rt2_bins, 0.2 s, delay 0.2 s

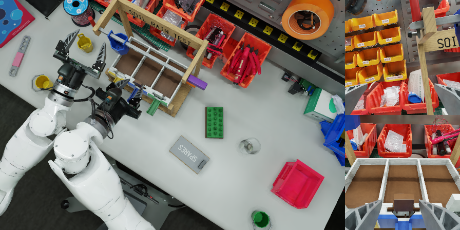R 630 112 164, 87 -2 -50, -3 -100 -1, 45. L 691 290 212, 98 0 18, 2 -99 -16, 81. Camera 488 -102 921, 16 8 -98, 47 -88 0

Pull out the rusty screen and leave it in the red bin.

0 128 127 128 127 128 127 216 128 128 128 128 128 128 0
